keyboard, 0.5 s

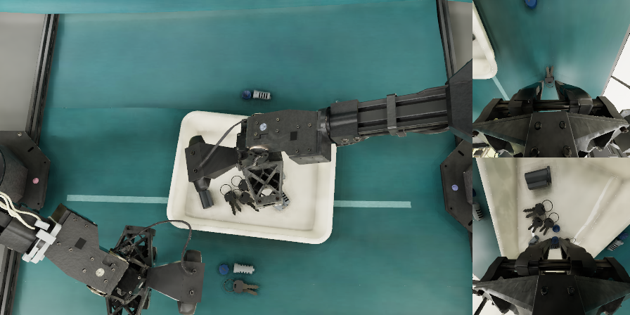R 36 766 204, 6 100 0, -16 1 99, 17. L -178 775 20, -1 100 1, -11 1 -99, 27. Camera 797, -2 96 29, 100 2 0

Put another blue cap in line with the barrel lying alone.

R> d94 r34 w58 e8 x6 L> d77 r69 w75 q25 j1 z6
